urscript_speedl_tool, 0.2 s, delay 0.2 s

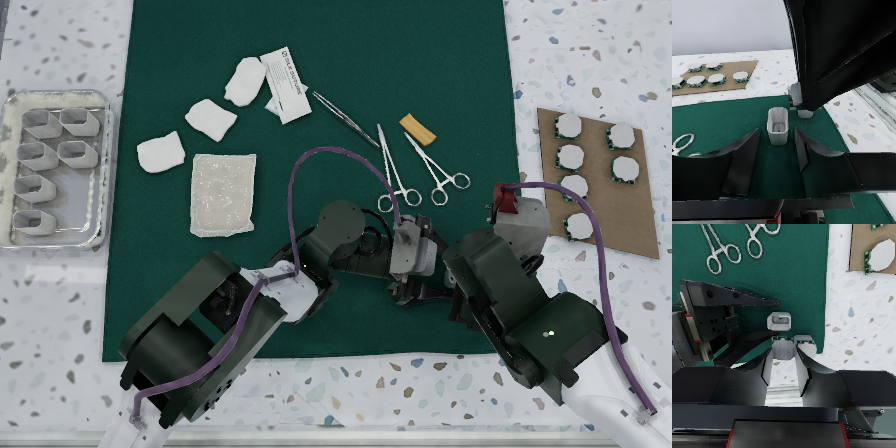R 170 754 92, 5 88 47, 99 2 -14, 34. L 149 816 128, 98 7 -16, -16 -2 -99, 53. Camera 843, -2 97 24, 100 2 0

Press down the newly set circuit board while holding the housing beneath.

speedl(in_tool([0.000, 0.000, 0.000, -0.02, 0.03, 0.01]), a=5) # right
rq_move(187) # right
speedl(in_tool([-0.008, 0.002, -0.002, 0.00, 0.00, -0.02]), a=5) # left
rq_move(95) # left
